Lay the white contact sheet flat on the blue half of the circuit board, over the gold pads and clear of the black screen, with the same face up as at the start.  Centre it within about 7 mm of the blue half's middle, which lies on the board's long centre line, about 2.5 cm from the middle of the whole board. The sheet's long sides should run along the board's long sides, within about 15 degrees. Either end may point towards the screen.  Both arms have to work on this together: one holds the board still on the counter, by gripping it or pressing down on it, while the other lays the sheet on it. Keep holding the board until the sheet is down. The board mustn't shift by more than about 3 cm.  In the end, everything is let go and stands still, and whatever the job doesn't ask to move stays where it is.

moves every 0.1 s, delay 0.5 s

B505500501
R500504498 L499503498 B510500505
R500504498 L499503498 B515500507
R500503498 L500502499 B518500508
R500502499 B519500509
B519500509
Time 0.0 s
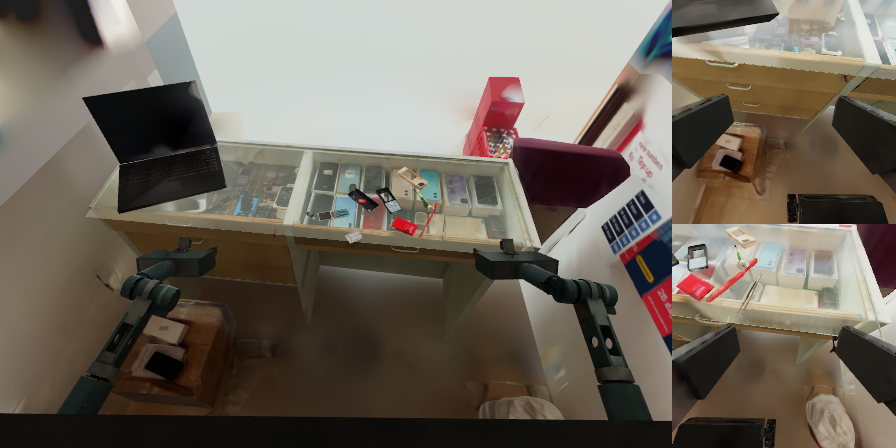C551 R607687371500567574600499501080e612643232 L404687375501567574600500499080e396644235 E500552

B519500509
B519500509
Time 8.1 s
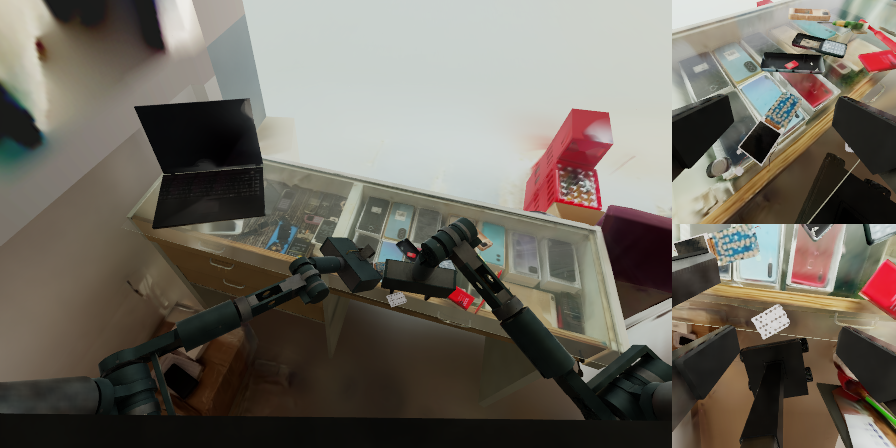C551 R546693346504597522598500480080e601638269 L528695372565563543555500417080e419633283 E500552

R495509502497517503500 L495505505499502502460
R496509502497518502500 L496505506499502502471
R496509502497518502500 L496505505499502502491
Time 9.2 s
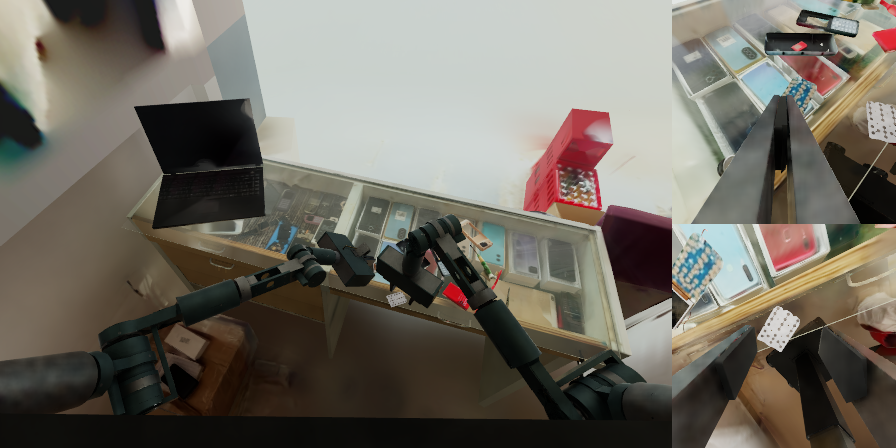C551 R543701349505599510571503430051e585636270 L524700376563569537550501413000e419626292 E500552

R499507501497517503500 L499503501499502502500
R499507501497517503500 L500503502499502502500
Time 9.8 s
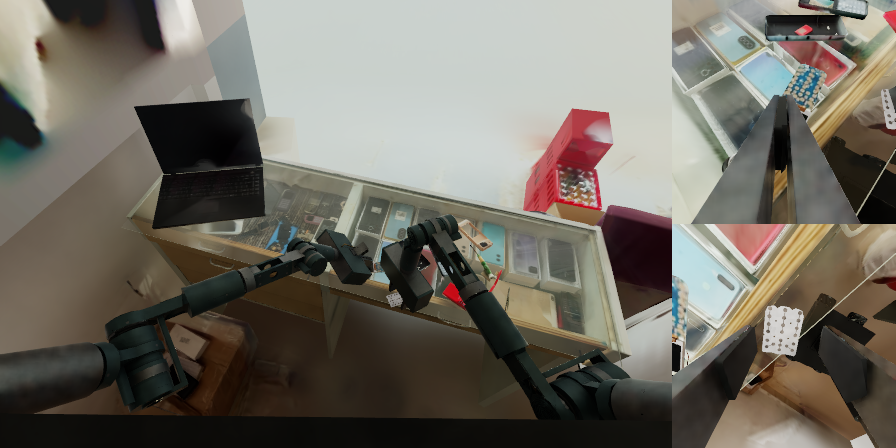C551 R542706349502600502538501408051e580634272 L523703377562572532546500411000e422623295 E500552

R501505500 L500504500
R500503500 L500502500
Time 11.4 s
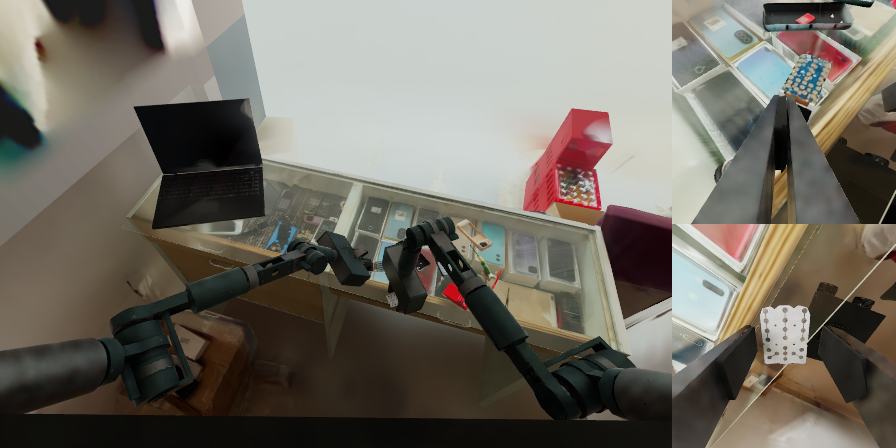C551 R541710349500600500529500404051e584633276 L523706378562572532545500411000e424622296 E500552

L498503499
L499502499
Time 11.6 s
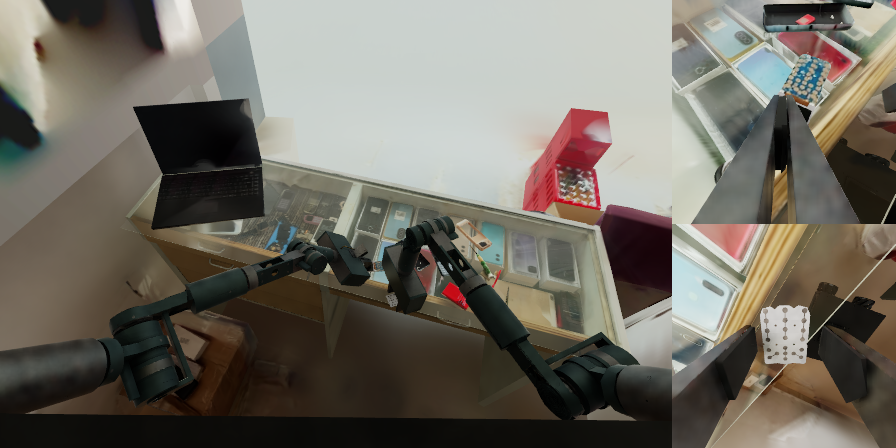C551 R541710349500600500529500404051e584633276 L523706378562571532545500411000e423622296 E500552

L499502499
L499503498
L498503499
L498502499
L499502498
L499503498
R500501501501499500495 L498503499
R500501501501499500495 L498502499
R501502499500499500495 L498502499
R500499499500500500495 L499503499
R501500499500500500495 L499503498
R500501500500500500495 L499502498
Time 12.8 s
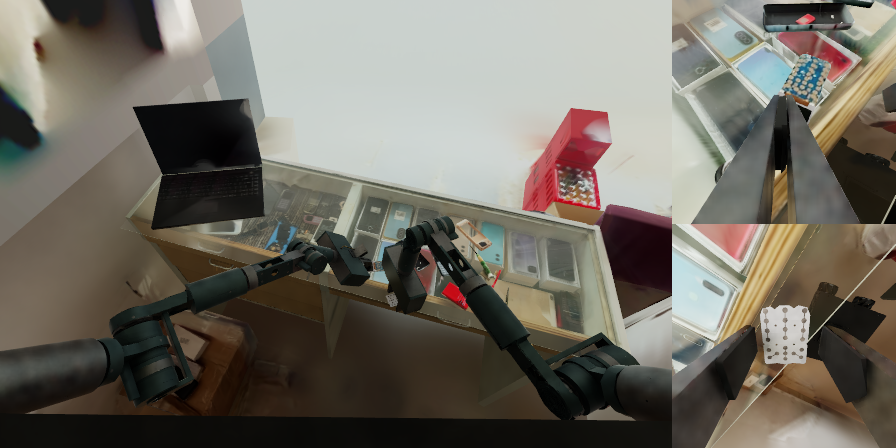C551 R541710350500600501529501404049e584633276 L523706378562571532545500411000e423622296 E500552

R500501500500500500495 L498502498
R500500500500500500495 L498503499
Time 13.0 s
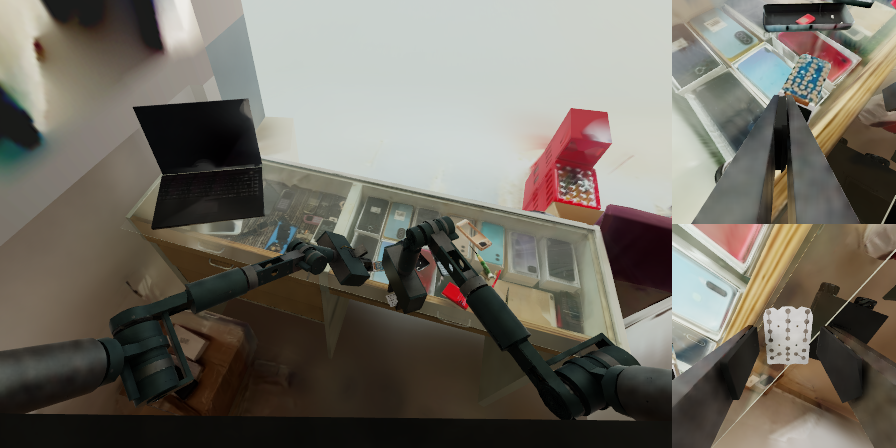C551 R541710350500600501530501404046e585633276 L523706378562571532545500411000e423622296 E500552

R500500501500499500495 L499503499
R500501501500499500495 L499502499
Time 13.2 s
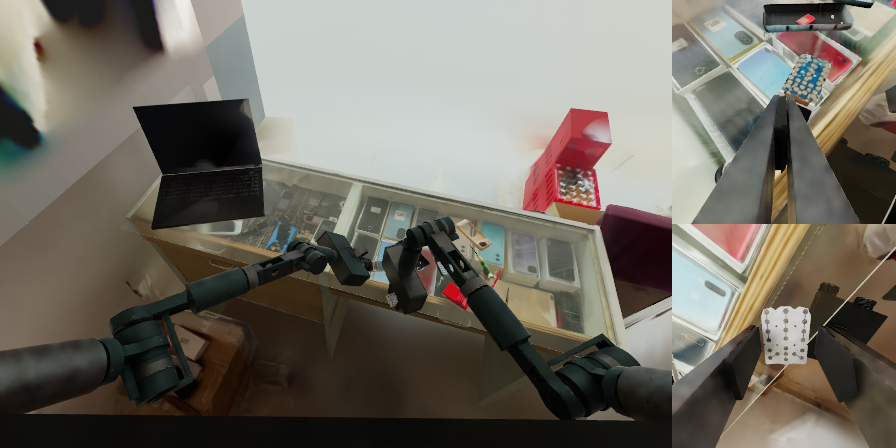C551 R541710349500600501530501404043e585633276 L523706378562571532545500411000e424622296 E500552

R500501501500500500495 L498503498
R500500501500500500495 L498503498
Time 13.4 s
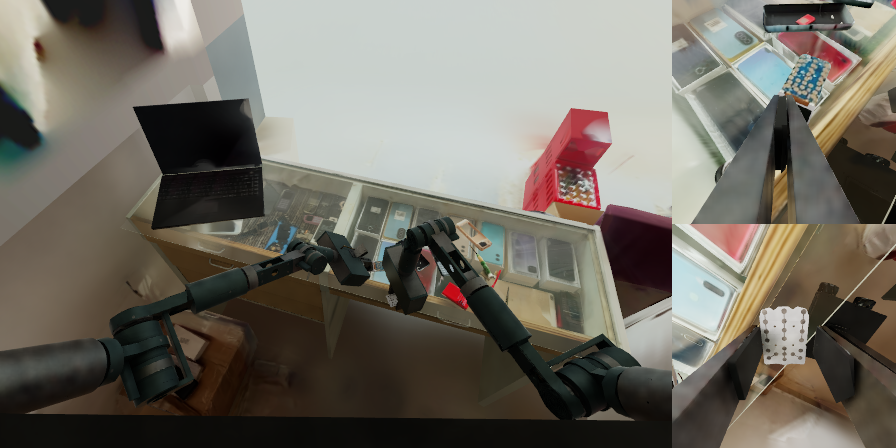C551 R541710349500600501529501404040e585633276 L523706378562571532545500411000e423622296 E500552

R500500500501500500495 L498502499
R500501500501500500495 L498502499
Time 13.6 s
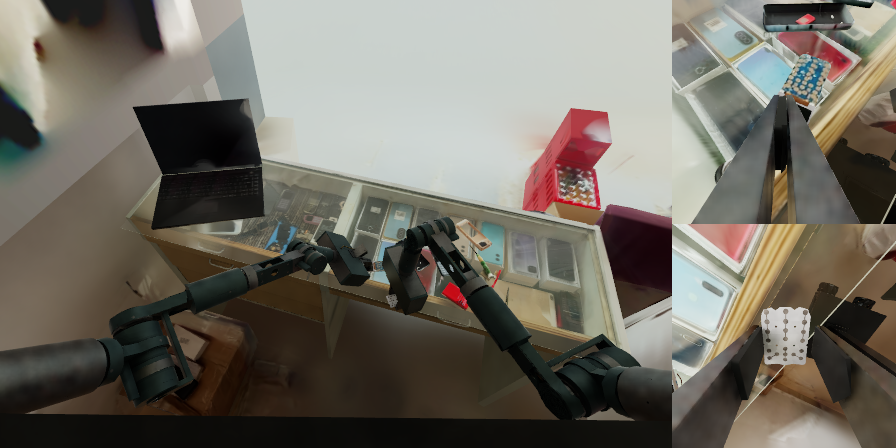C551 R541710349500600500530500404038e585633276 L523706378562571532545500411000e423622296 E500552

R500501500500500500495 L499503498
R500500500500500500508 L499503499
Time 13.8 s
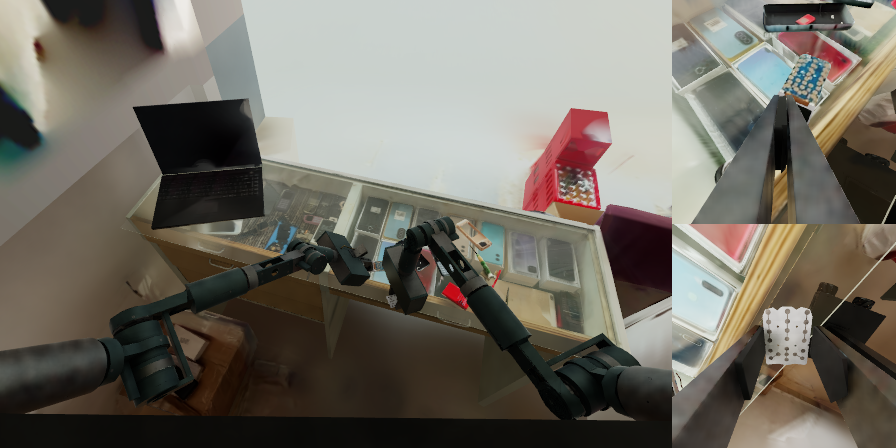C551 R541710349500600500530500404035e585633276 L523706378562571532545500411000e423622296 E500552

R500494500 L498503499
R500488501 L498502499
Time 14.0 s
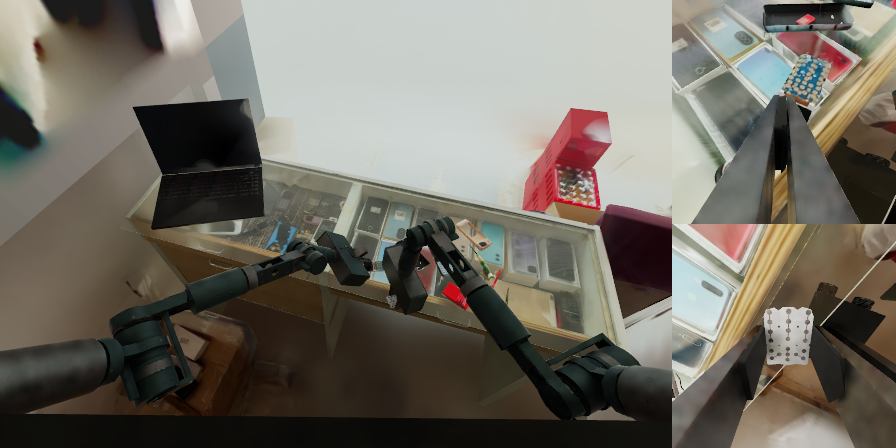C551 R541710349500600501530501404034e585633276 L523706378562571532545500411000e423622296 E500552

R500486501 L498502498
R500487500 L499503498
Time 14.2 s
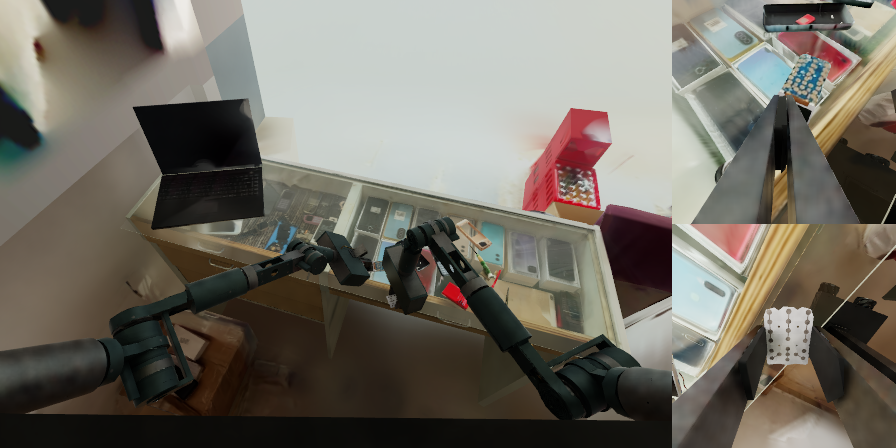C551 R541710349500600501530501404034e585633276 L523706378562571532545500411000e423622296 E500552

R499487500 L499503499
R499486500 L498502499
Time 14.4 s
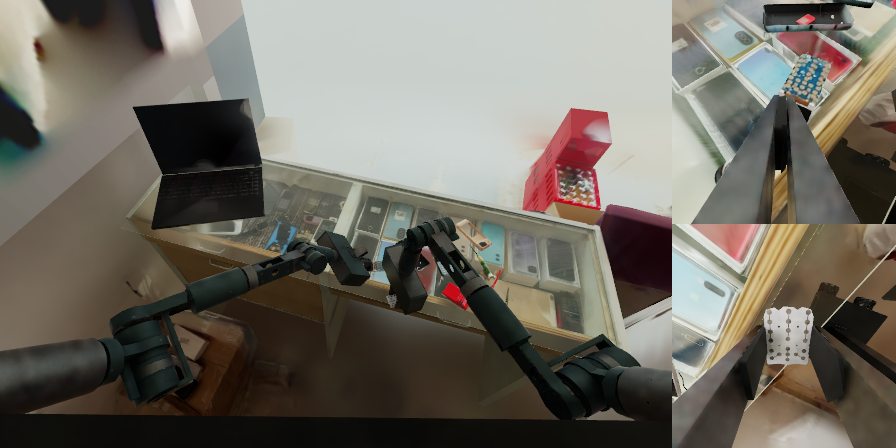C551 R541710349500600501529501404034e585633276 L523706378562571532545500411000e424622296 E500552

R500486500 L498502499
R500487501e506498505 L498503498
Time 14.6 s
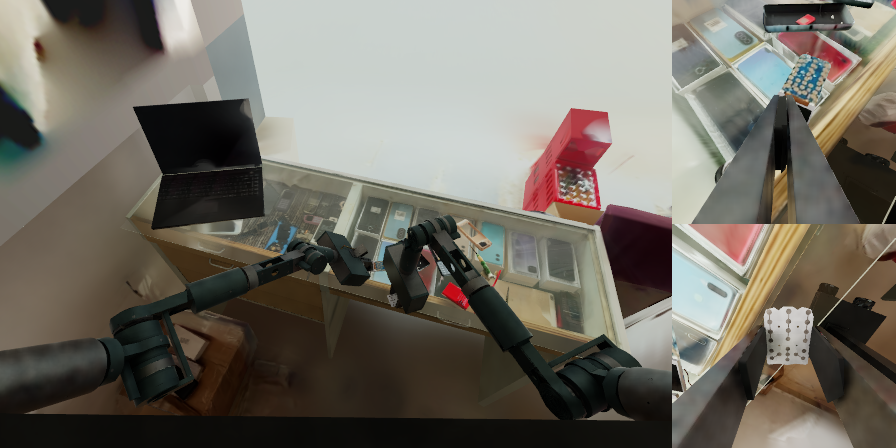C551 R541707349500600501530501404034e585633275 L523706378562571532545500411000e423622296 E500552

R500493501e506498505 L499503498
R501498501 L499503499
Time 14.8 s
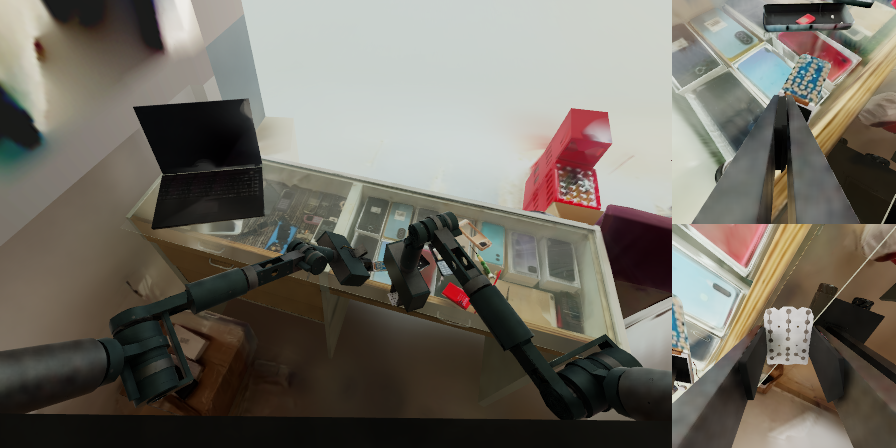C551 R541704349500600501530501405034e585633276 L523706378562571532545500411000e423622296 E500552

L498503499
L499502498
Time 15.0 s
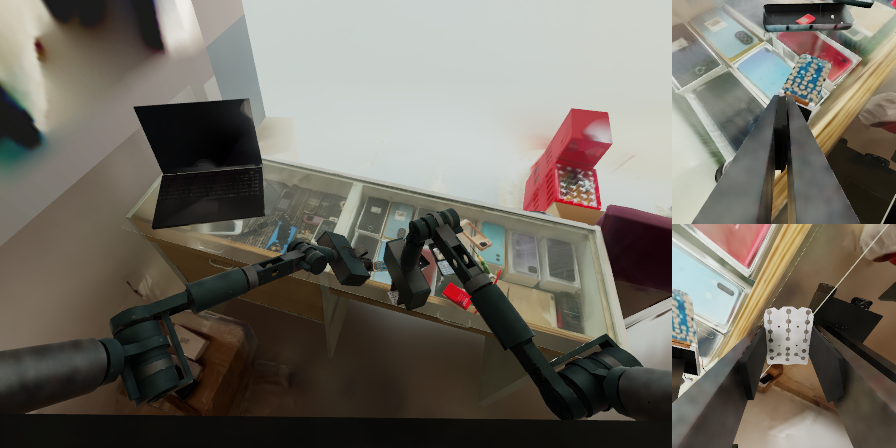C551 R541701349500600501530501405034e586633276 L523706378562571532545500411000e423622296 E500552

L499503498
L498503499
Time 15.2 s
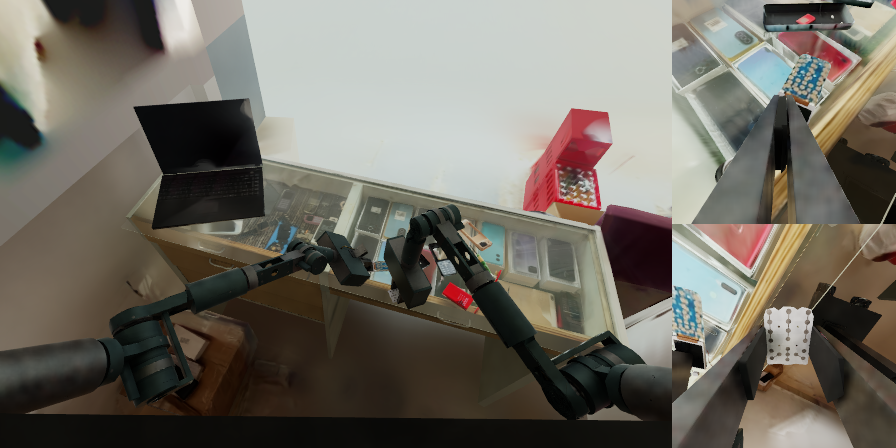C551 R541700349500600501530501405034e587633277 L523706378562571532545500411000e423622296 E500552

L498502499
L499502499
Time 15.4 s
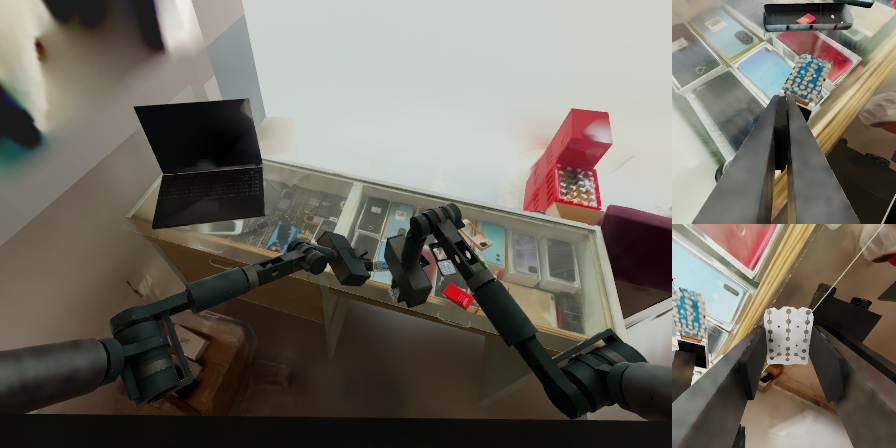C551 R541700349500600501530501405034e587633277 L523706378562571532545500411000e424622296 E500552

L499503498
L498503499
